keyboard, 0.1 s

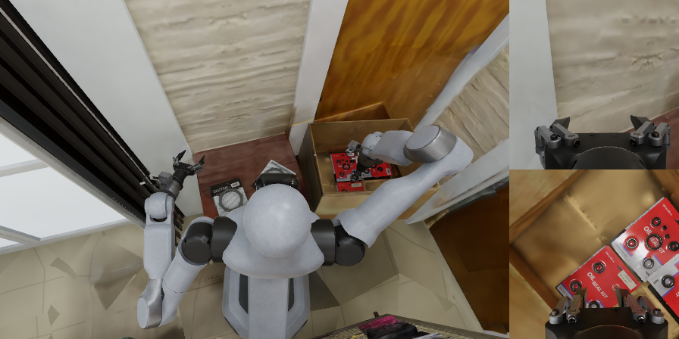R 451 1171 543, 3 100 0, 60 -2 80, 42. L -278 1010 597, 29 29 91, 96 -3 -29, 90. Camera 1165, -2 89 45, 100 2 0

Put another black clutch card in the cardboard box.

R> a6 r22 w1 z2
